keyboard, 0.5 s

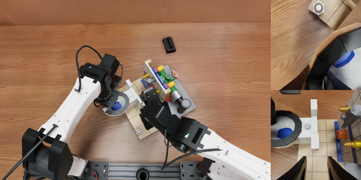R 40 695 202, -35 72 60, 87 1 49, 32. L -116 747 235, -1 100 -1, 91 1 -42, 19. Camera 888, 0 93 36, 100 0 0

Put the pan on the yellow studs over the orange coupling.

R> d1 L> f1 k1 x19
